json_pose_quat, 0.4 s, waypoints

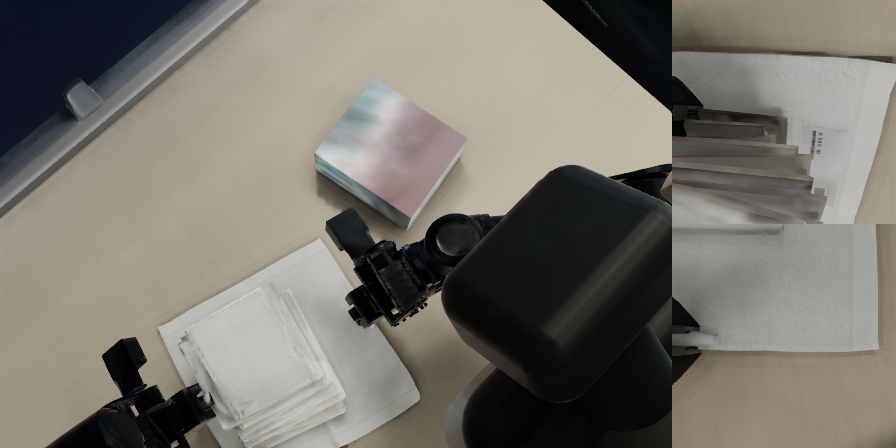R 220 23 20, 4 17 -98, -21 -96 -18, 9. L 281 277 21, -11 -48 -87, -18 -85 49, 0. Camera 128 177 1209, 19 -18 -97, -69 -72 0
{"right": {"position": [0.220, 0.023, 0.020], "rotation": [0.088, -0.990, 0.106, -0.010], "gripper": 0.009}, "left": {"position": [0.281, 0.277, 0.021], "rotation": [0.253, 0.961, -0.103, -0.028], "gripper": 0.000}}

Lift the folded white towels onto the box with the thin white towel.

{"right": {"position": [0.219, 0.022, 0.020], "rotation": [0.088, -0.991, 0.105, -0.009], "gripper": 0.000}, "left": {"position": [0.274, 0.248, 0.023], "rotation": [0.256, 0.960, -0.106, -0.030]}}
